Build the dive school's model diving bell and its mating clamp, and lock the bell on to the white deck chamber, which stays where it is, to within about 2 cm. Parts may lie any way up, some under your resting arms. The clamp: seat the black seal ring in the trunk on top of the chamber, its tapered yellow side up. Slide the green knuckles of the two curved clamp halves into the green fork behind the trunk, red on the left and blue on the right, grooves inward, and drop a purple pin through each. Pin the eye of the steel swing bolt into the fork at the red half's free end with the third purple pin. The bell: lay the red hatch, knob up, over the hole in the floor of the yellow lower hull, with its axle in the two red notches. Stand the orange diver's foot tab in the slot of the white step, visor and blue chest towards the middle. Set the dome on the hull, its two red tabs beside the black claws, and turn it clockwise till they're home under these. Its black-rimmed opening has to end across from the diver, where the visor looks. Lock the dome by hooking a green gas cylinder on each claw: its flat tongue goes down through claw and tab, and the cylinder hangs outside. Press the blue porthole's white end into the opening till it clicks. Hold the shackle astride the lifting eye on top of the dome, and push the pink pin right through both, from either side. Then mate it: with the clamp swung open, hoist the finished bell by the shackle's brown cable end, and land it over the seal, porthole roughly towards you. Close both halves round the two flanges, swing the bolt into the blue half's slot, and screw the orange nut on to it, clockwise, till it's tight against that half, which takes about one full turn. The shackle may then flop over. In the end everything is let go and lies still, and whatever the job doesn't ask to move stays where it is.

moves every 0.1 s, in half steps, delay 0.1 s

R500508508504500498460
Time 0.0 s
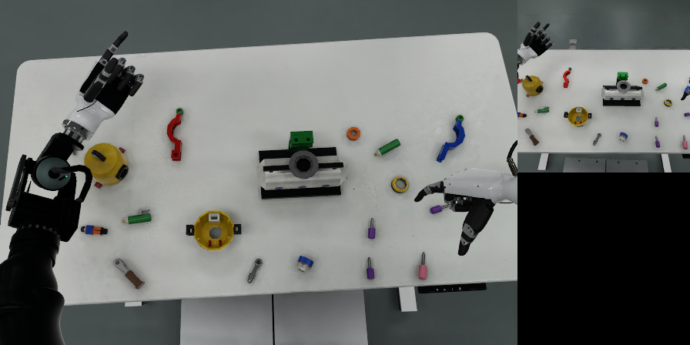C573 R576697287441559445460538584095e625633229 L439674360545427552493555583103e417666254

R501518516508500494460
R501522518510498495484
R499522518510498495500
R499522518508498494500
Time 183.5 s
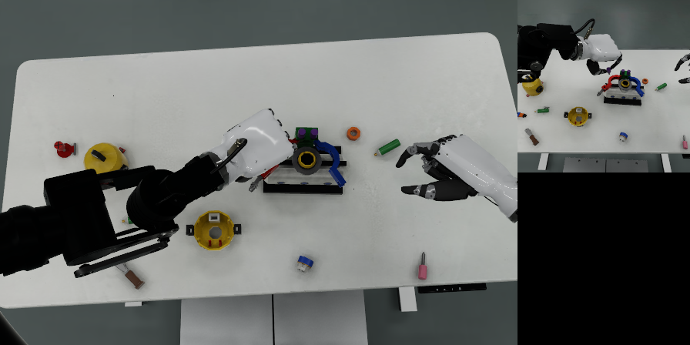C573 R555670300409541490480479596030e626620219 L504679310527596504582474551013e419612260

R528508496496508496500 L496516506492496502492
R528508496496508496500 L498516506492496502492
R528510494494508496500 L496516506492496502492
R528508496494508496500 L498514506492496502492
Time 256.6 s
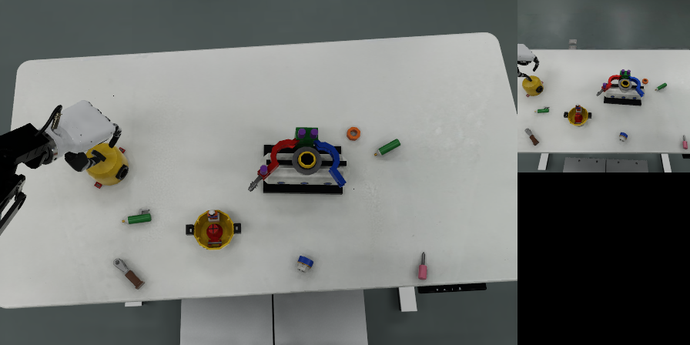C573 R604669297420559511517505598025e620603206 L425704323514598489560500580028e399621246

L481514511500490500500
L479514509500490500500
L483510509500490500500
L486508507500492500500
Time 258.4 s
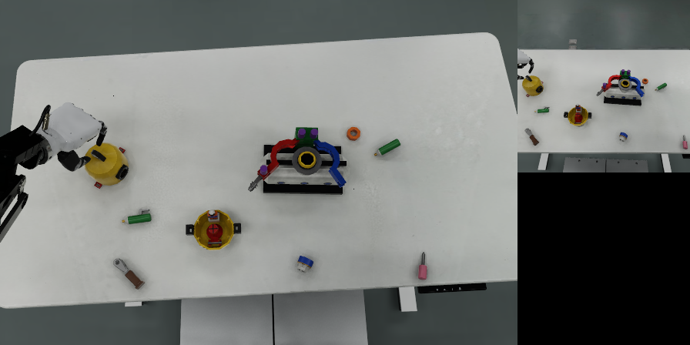C573 R604669297420559511517505598026e620603206 L417713326515598491549501587029e400626249

L500510502
L500510500
L502512500
L502514498
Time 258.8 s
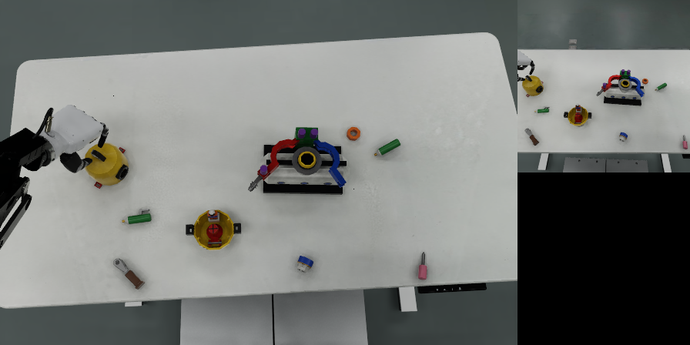C573 R604669297420559511517505598026e620603206 L417715326515598491548501588029e400627250

L500512500
L500508502
hold
hold
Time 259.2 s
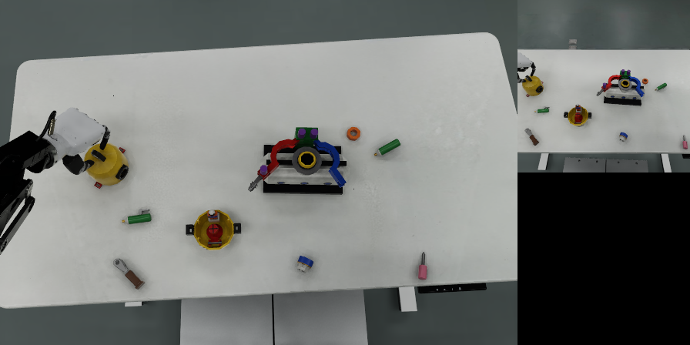C573 R604669297420559511517505598026e620603206 L418718326515598491548501588029e400629250

hold
hold
L500498500500498500469
L500498500500498500469
L500500498500500500492
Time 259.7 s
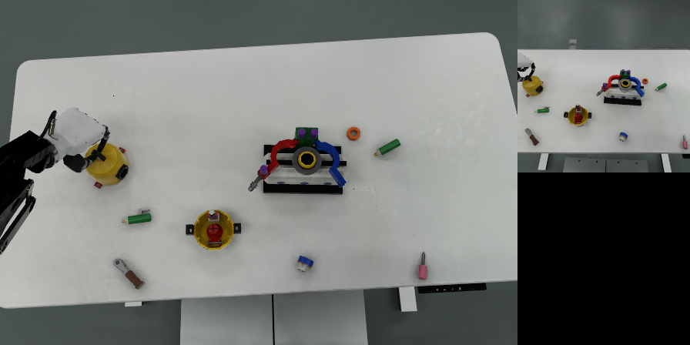C573 R604669297420559511517505598026e620603206 L418718326515598491547501588008e400629250

L500500500
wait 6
L500486500
L500472500
L498454500
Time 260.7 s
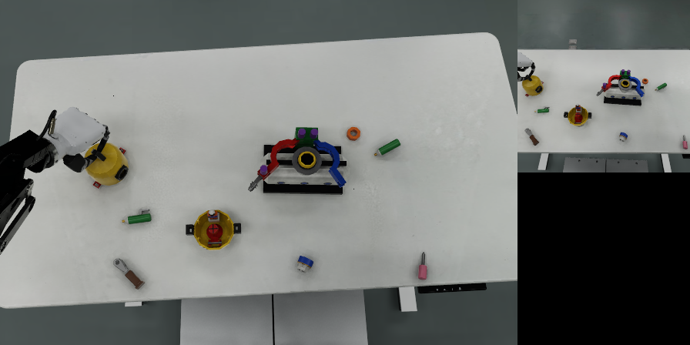C573 R604669297420559511517505598026e620603206 L418715326515598491547501588008e400627249

L498446500
L498464502
L500486502
hold
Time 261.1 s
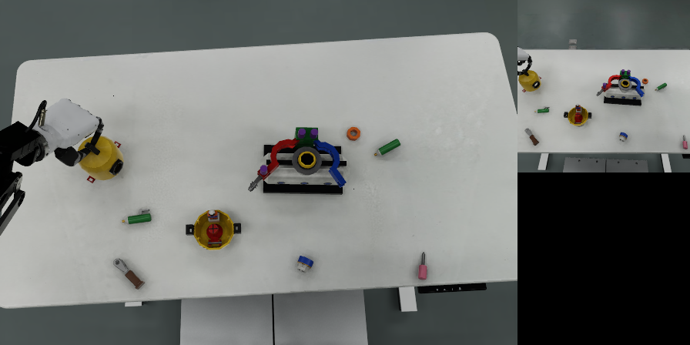C573 R604669297420559511517505598026e620603206 L418708326515599491547500588008e399624247

hold
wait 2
R490506497502498500536 L508498494500502500496
R480510497502496500536 L517494489500504500496
R472512494502494500520 L521492485500506498496
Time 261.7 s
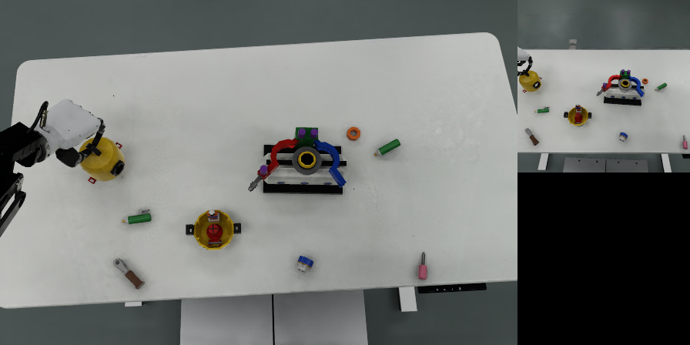C573 R602670297420559510516504599056e620603206 L420708325515598491549501587008e399623247

R474512496504494500505 L521490485500506498496
R474514496504496500500 L521490487500506500496
R472514496504496500500 L523490487
R472514494504494500500 L523490487500504500496
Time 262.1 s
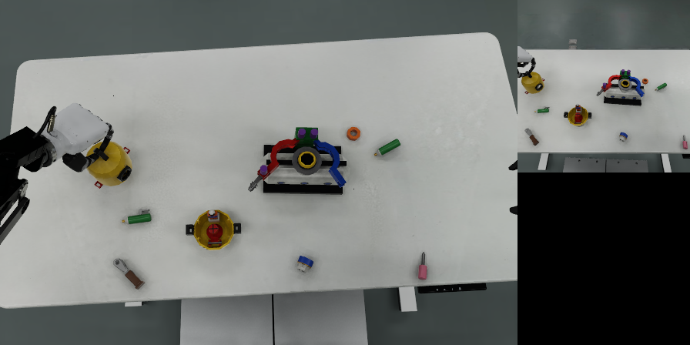C573 R597673296419558509513501599059e620603206 L424706322515598490552501585008e398621245

R476512495 L521492489500506500496
R476512497502496500500 L519492489
R476512497504496500500 L521492487500504500496
R472512496504494502500 L523490487500506498496
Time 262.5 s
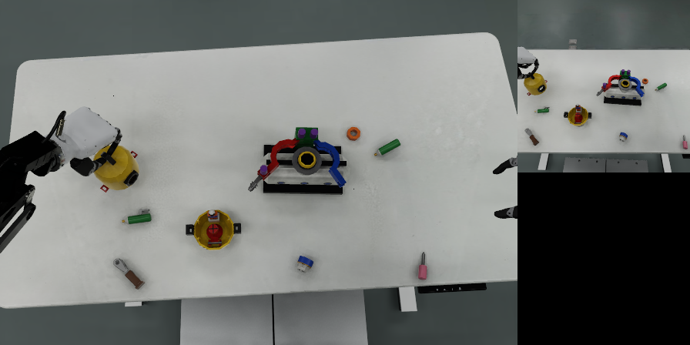C573 R592675296419558508509499600059e621604206 L428705319514598490555501584008e397620244

R474516494502494500500 L523490487502506500496
R474516494502496500500 L523490487502506500496
R472514494504496502500 L523490487
R472514494504496502500 L521488487500506500496
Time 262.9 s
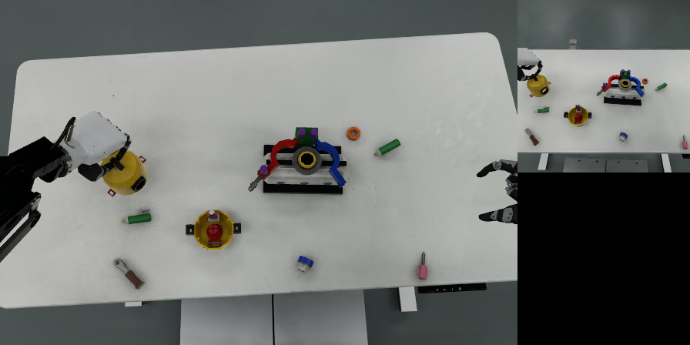C573 R586677295419558507506496600059e622606207 L433703316514598490558500582008e397619243

R476514495502496500500 L521490489
R476514495502496500500 L521490491500504498496
R474514496502494500500 L523490489500506498496
R472514494502494502500 L525488487500506500496
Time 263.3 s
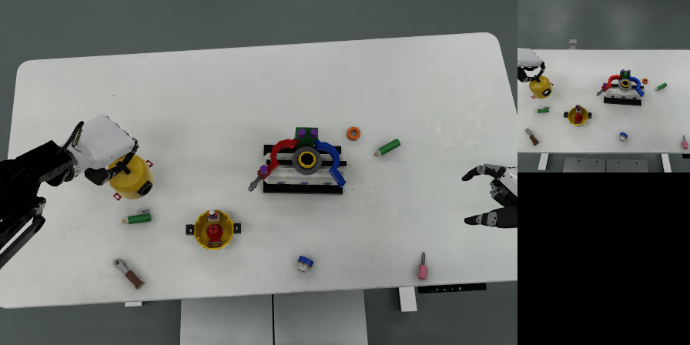C573 R582680294419558506503494600059e623608207 L436702314514598489561501579008e397618242

R472514494504496502500 L525488487502506500496
R474516494504496500500 L525488487
R472516494502496500500 L523490487500506498496
R472514494502496502500 L525490487500506498496
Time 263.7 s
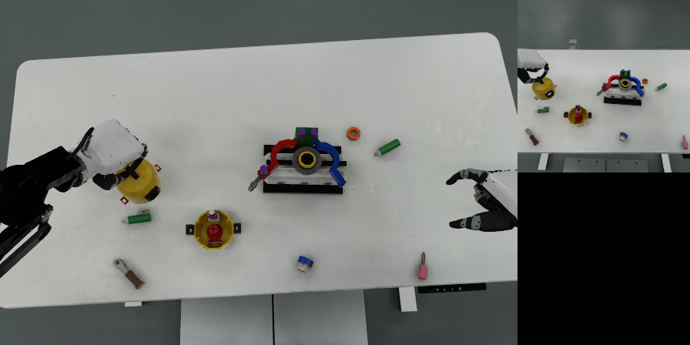C573 R576683293419558504499492600059e625612208 L442700311514598488564500577008e397617241

R474512494502496502500 L521490489500504500496
R476512497504496502500 L521490489500504500496
R474512496504494502500 L523490489500506500496
R472514494502494502500 L525490487500506498496
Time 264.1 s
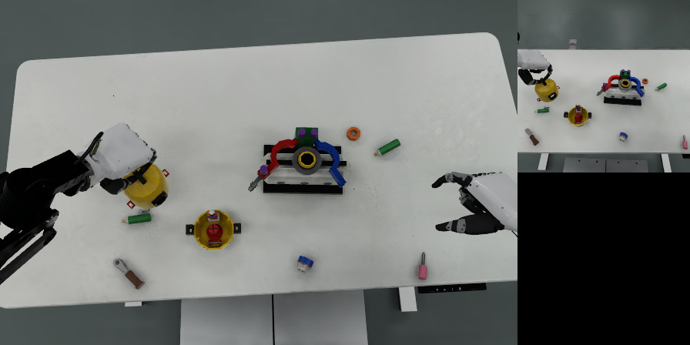C573 R572685292418557503496489599059e626616208 L445699309513598488566501575008e397616241

R472514494502496500500 L525490487502506498496
R472514496504496500500 L525490487502506500496
R472512496504494502500 L525488487
R470512496504494502500 L525488487500506500496
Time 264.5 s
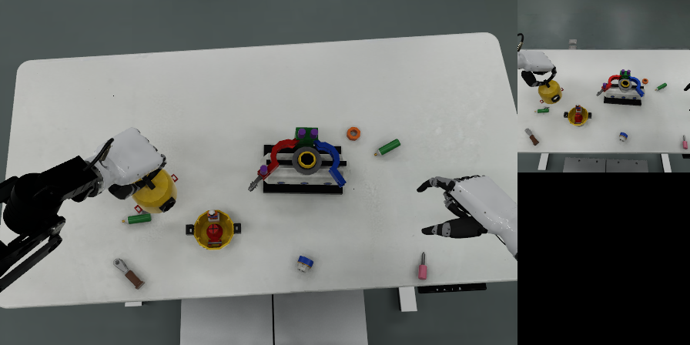C573 R567688291418557501493487599059e627621209 L450697306513598488569500572008e397615240

R474510496 L523490489500506498496
R474510496504496502500 L523492489500506498496
R474512496504496502500 L525492487
R470512496502496502500 L525490487500506500496
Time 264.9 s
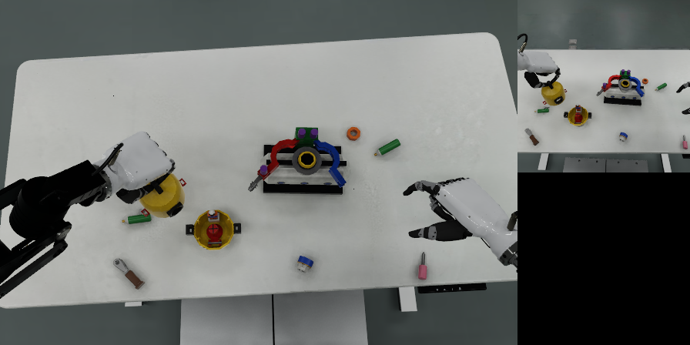C573 R561691290418557500489485598059e628627210 L454695303513598487572500570008e397614240

R470510496504494502500 L525490485500508500496
R470510496504494502500 L525490485500506500496
R472512496504496502500 L527490488500506500496
R470512496504496502500 L527490488500506500496
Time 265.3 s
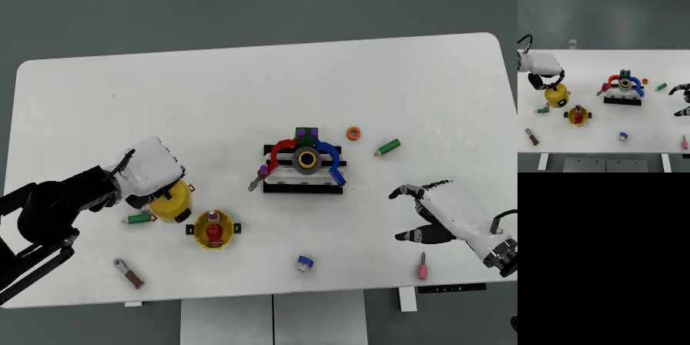C573 R556693289418557498486482597059e628633211 L459693300512598486575500566008e398613241

R474510496502496502500 L523490489500506500496
R474508496504496502500 L523490487
R472510496504494500500 L523490487500506498496
R470512496504494502500 L525492485500508498496
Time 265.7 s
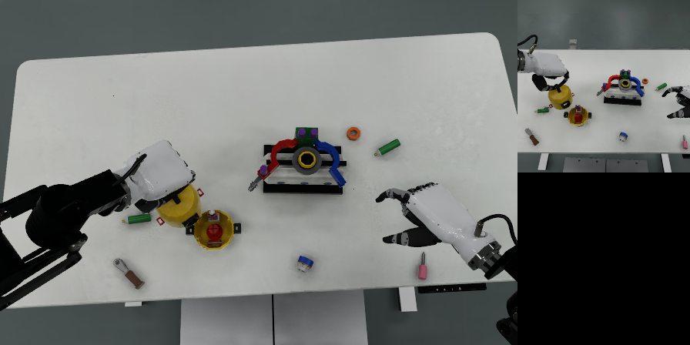C573 R552695289418557497483480596059e628638212 L463692298512598486577500564008e399613242

R472510496504496502500 L525492487502506500496
R474512496502496502500e497522514 L525490487502506500496
R470510496504494502500 L525490485
R472506502506496500500 L525490487500506500496
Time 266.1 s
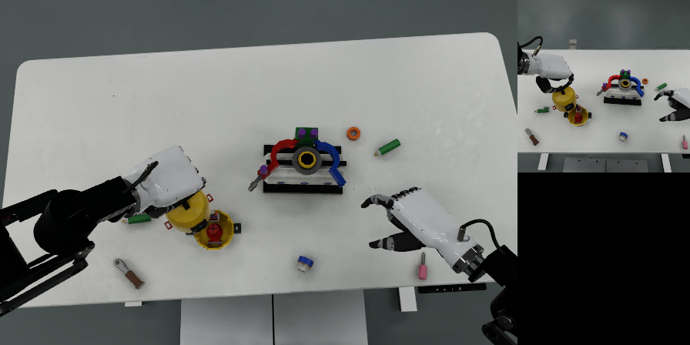C573 R546699287418556495479477595059e628643214 L468690295511598486579500561008e400612242

R476508501504496502500 L523492487500506500496
R474510496 L519494489e500506504
R474512496504496500500 L517498491500504498497e500508504
R472512496504494500500 L515502489
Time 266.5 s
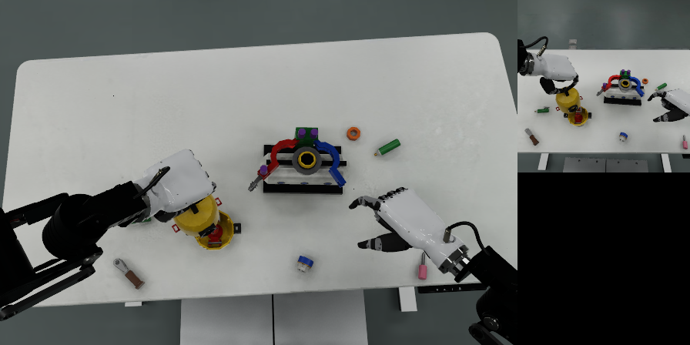C573 R541701287418557494476475594059e627649216 L471689293511598486581499559008e400612243

R472510496504494502500 L515502489498504500497
R472512496 L517500489
R472512498502496502500 L519498491500504500497
R472512498504494502500 L519498491500506500497
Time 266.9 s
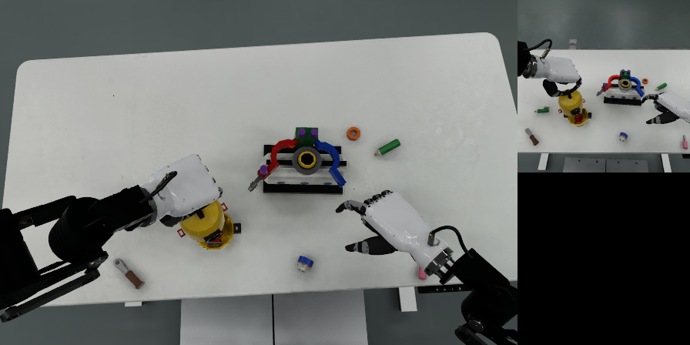C573 R536703286418556493474473593059e625653217 L474689291511598485582500557008e401612244

R474510496504496500500 L515498491
R474508496504496500500 L510502495
R472510496504496502500 L506506498
R472512496502496502500 L504510498
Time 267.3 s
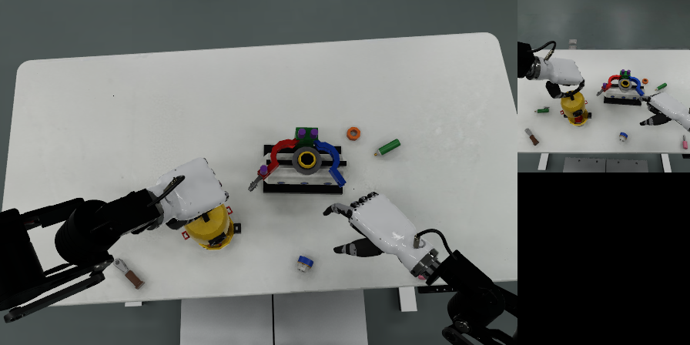C573 R531706285418556492470470591059e623658219 L476689290510598485583500555008e402611245

R472512496502496502500 L502512498
R472512496504494500500 L502512496
R474512498504494500500 L502512498
R474512498 L502512498
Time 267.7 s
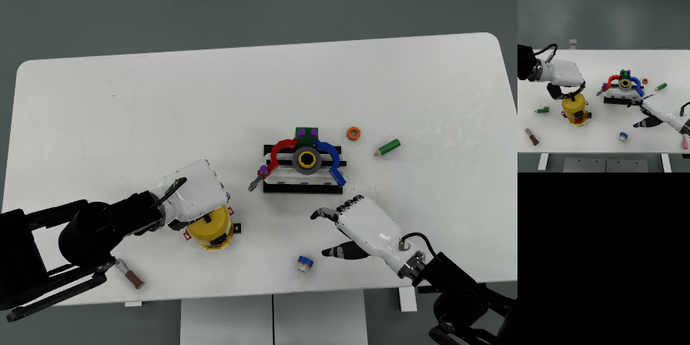C573 R525708285418556490467468589059e620663221 L476691290510598485583500555008e402612246

R476510497502496500500 L502512498
R474510496504496502500 L502508498
R474512496504494502500 L502504498
R472512494504494502500
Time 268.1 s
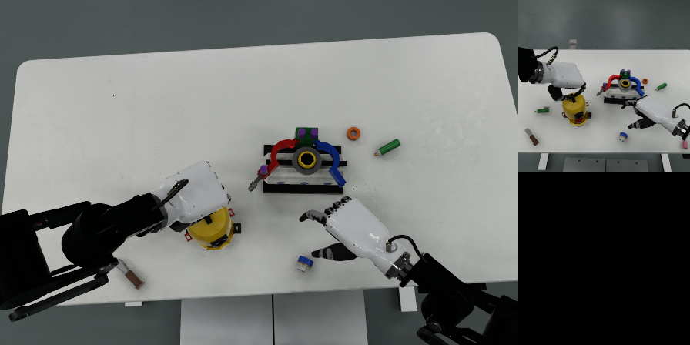C573 R521711284418556489465466587059e618667222 L476692290510598485583500555008e403613247

R472512496504496500500
R470512496504496500500
R472512498504496500500
R472512498502496502500
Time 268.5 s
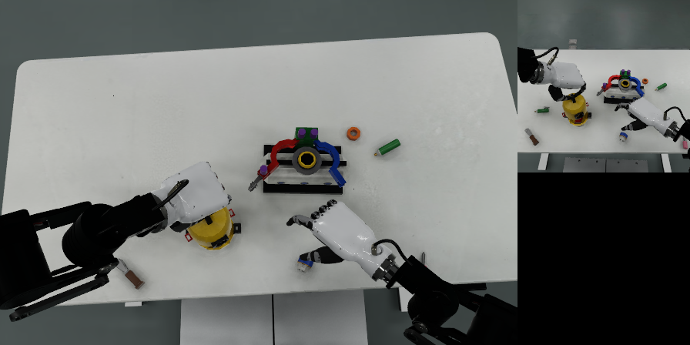C573 R515714283419557487461464585059e615671224 L477693290510598485583500555008e403613247

R476510499502496502500
R474508496504494500500
R474510496504494500500
R472512496504496502500
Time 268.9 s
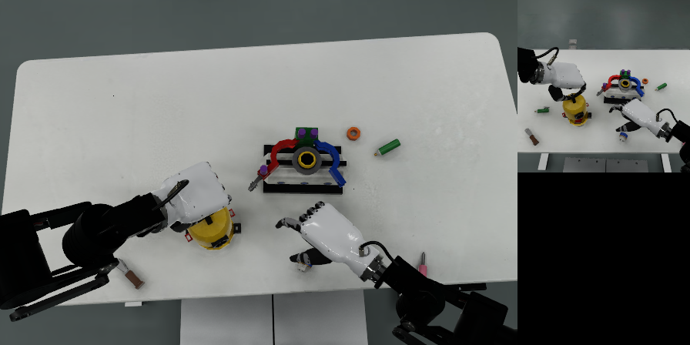C573 R510716282419557486458462583059e611674226 L477693290510598485583500555008e403613247

R472512496504496502500
R470512494502494502500
R472512496504494500500
R472510496504496500500
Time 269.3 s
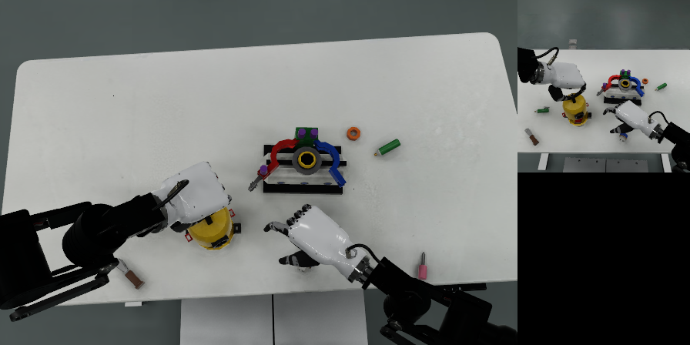C573 R506719281419557484456460580059e608677227 L477693290510598485583500555008e403613247

R480506499
R482508499502498502500
R482512499
R480514495502496500500
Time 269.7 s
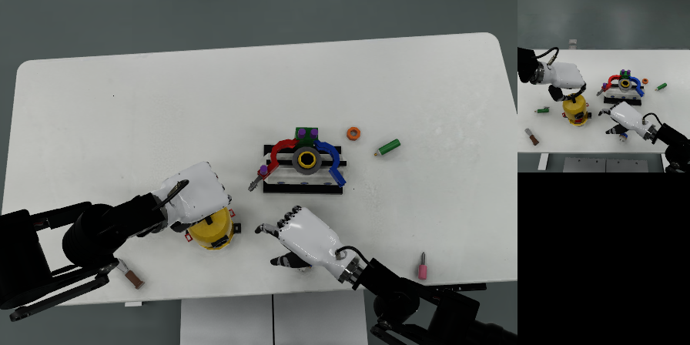C573 R501721281419557484455458579059e605680228 L477693290510598485583500555008e403613247

R480510497
R482510497502496500500
R484508497e491500517
R490506499e495496518
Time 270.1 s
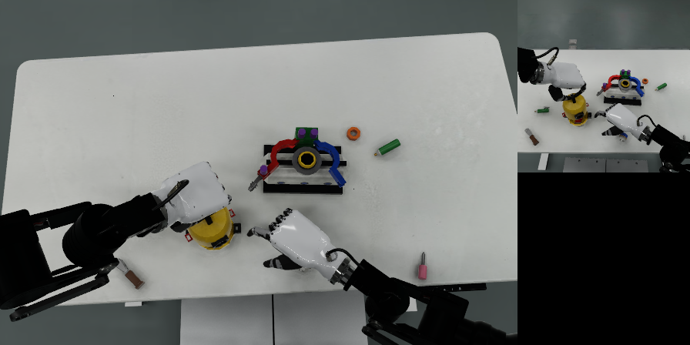C573 R498724279420557482452458577059e602681230 L477693290510598485583500555008e403613247

R494504506
R492508502
R492510500
R494510500
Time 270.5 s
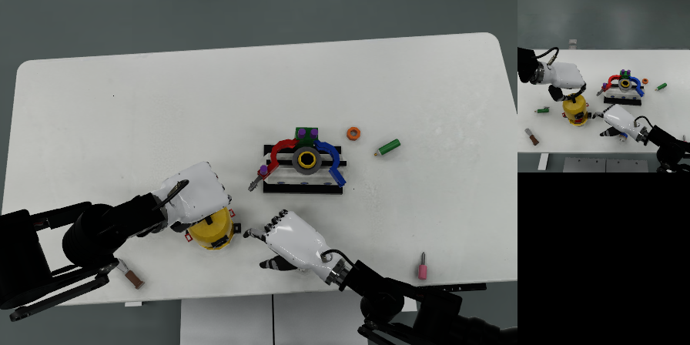C573 R496725280420557482453457577059e601681231 L477693290510598485583500555008e403613247

R494510498
R494508496
R494508496e497496514
R496508498e497494516
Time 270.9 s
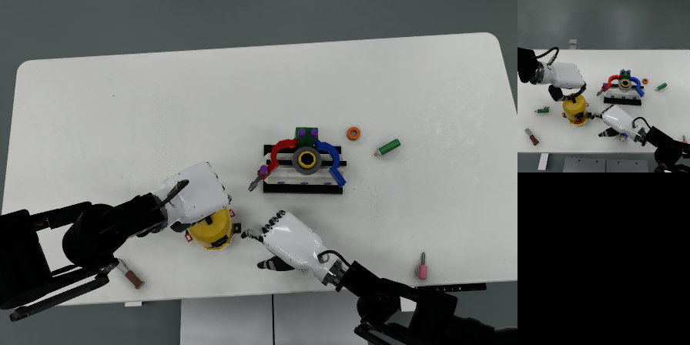C573 R495727278420557482452458577059e600682232 L477693290510598485583500555008e403613247

R498502508
R498502504
R496504500
R496506502
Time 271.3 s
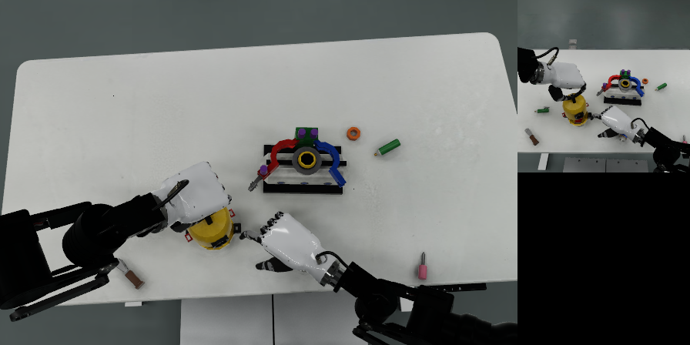C573 R495728279420557482453457577059e599682233 L477693290510598485583500555008e403613247

R496506504
R496504504
R496504502
R496504502e495496514
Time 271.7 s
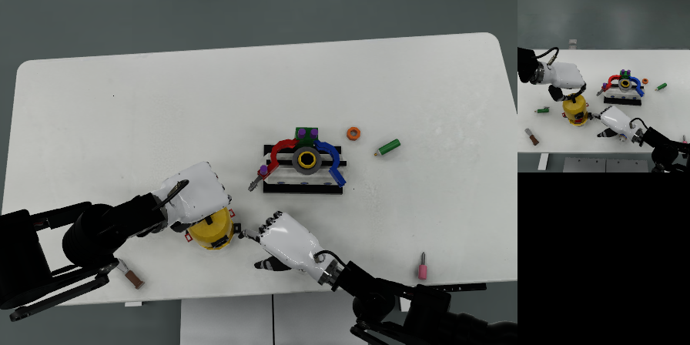C573 R494729280420557483453457577059e598682234 L477693290510598485583500555008e403613247

R496506502e495496514
R500500508
hold
hold
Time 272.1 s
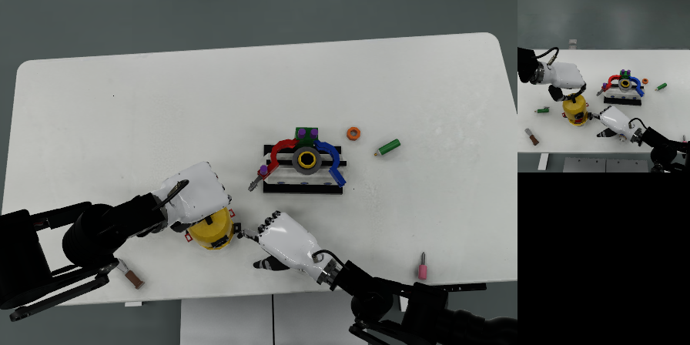C573 R493730280420557482453457577059e598682235 L477693290510598485583500555008e403613247

hold
hold
L500500502500500498497
L500500502500498496497
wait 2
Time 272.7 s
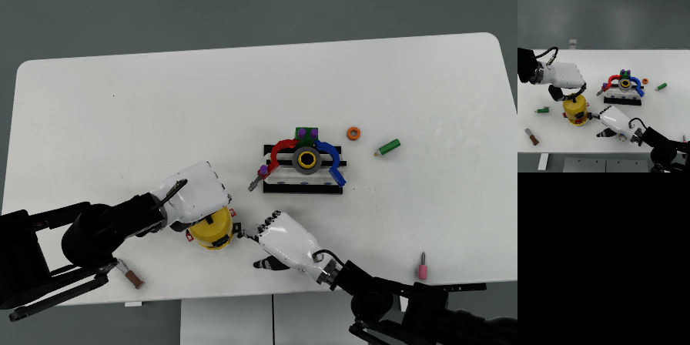C573 R493729280420557482453457577059e598682236 L477693290512598485583499556008e402613247

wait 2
L500518500
L500534500
L500542500
L500536500
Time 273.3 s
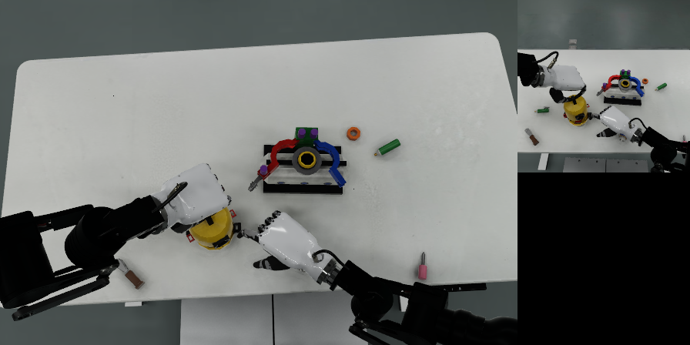C573 R493729280420557482453457577059e598682236 L477697290512598485583498556008e403615248

L500530500
L500524500
L500518500
L500516500
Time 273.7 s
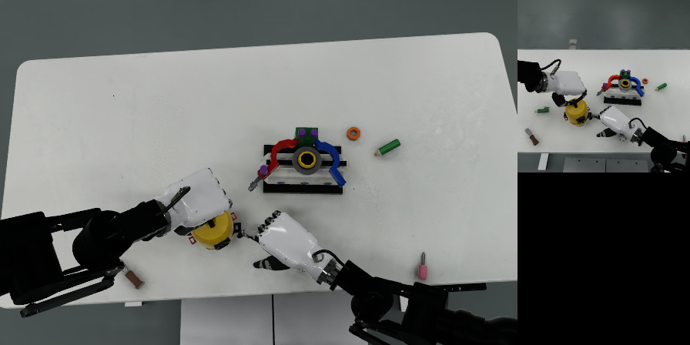C573 R493729280420557482453457577059e598682236 L477702290512598485583498556008e404618250

L500512502
L500512500
L500514502
L500514500
